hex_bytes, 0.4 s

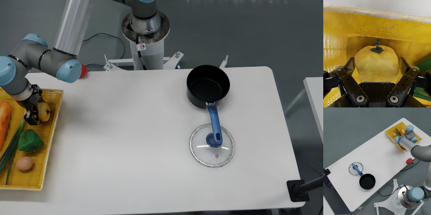R -468 966 460, 0 100 0, 7 0 -100, 82. Camera 1009, 0 89 45, 100 0 0

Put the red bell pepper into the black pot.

8127E05C4804806800097
